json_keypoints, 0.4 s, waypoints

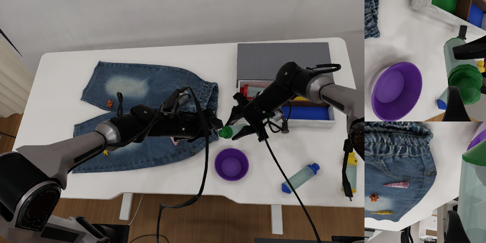R 300 -27 140, -25 60 -76, -89 -45 -6, 35. L 288 30 191, 24 -67 -70, 18 -68 71, 41. Camera 1 1 856, 41 15 -90, 5 -99 -14
{"right": {"points": [330.1, -99.0, 230.9, 324.4, -14.8, 141.2, 275.4, -39.3, 138.2]}, "left": {"points": [258.8, 110.1, 275.2, 293.0, 9.1, 212.3, 282.1, 50.7, 169.1]}}

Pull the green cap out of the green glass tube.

{"right": {"points": [331.9, -108.7, 231.1, 317.8, -24.9, 145.8, 298.9, -31.3, 145.1]}, "left": {"points": [260.1, 106.3, 278.7, 294.7, 4.0, 217.9, 284.7, 45.6, 173.5]}}
